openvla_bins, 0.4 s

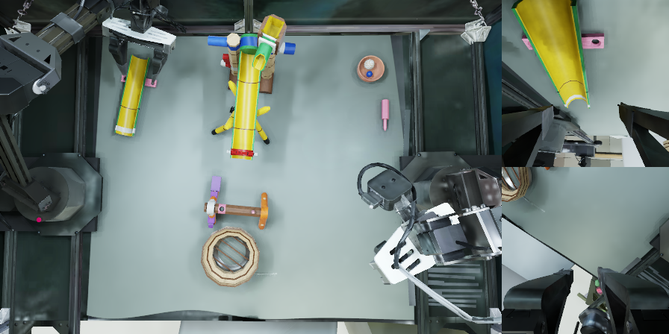R 235 146 572, -11 32 94, 83 -49 26, 25. L -265 -217 786, -21 68 70, 97 25 4, 61. Camera 854, 0 -7 -100

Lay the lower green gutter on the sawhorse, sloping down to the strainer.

128 128 128 128 128 128 107 116 123 140 120 132 120 254
